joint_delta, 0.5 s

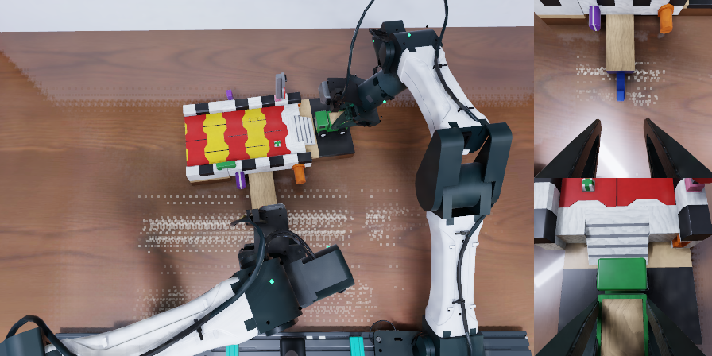R joints 7 145 128 -75 -37 -91, 469 -100 64, -8 59 -80, 99 12 -1, 36. L joints -69 80 58 -58 -28 -73, 172 39 135, 51 6 -86, 12 -99 1, 40. Camera 54 30 794, 35 2 -93, 0 -100 -2

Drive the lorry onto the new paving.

R500500500501500500534 L500500500500500500501
